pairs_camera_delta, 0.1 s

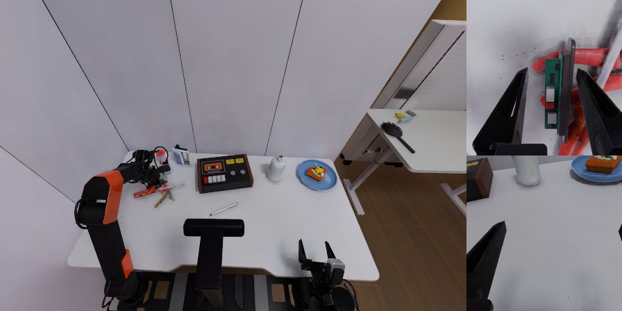R 288 314 662, 5 -72 69, 99 15 9, 93. L -360 122 912, 7 27 96, 42 87 -27, 41. Camera 815, 2 -66 -75

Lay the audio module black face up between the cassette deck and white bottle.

L: position x=+0 y=+5 z=+4 rotation rx=-0.6 ry=-0.1 rz=-0.5 grip=-9
